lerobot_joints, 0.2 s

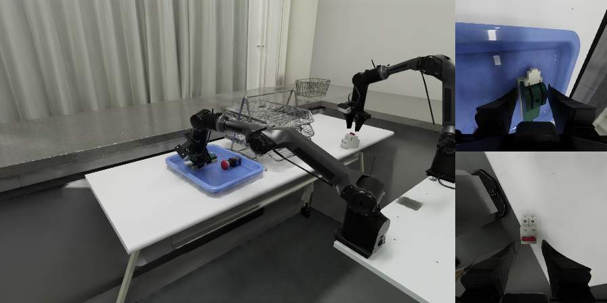R joints 2 107 -79 1 67 -68, 361 -287 99, 0 -1 -100, 93 -36 0, 47. L joints 15 159 -152 -15 64 -76, 609 404 32, 45 -10 -88, 89 9 45, 60. Camera -235 875 472, 74 -55 -39, -60 -80 0
{"right_j1.pos": 1.9, "right_j2.pos": 106.8, "right_j3.pos": -79.3, "right_j4.pos": 0.7, "right_j5.pos": 67.1, "right_j6.pos": -68.3, "right_grip.pos": 47, "left_j1.pos": 14.5, "left_j2.pos": 158.8, "left_j3.pos": -151.6, "left_j4.pos": -14.6, "left_j5.pos": 64.1, "left_j6.pos": -75.8, "left_grip.pos": 60}

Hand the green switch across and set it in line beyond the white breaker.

{"right_j1.pos": 1.9, "right_j2.pos": 106.8, "right_j3.pos": -79.3, "right_j4.pos": 0.7, "right_j5.pos": 67.1, "right_j6.pos": -68.3, "right_grip.pos": 48, "left_j1.pos": 14.2, "left_j2.pos": 159.2, "left_j3.pos": -151.9, "left_j4.pos": -14.0, "left_j5.pos": 64.4, "left_j6.pos": -76.3, "left_grip.pos": 56}
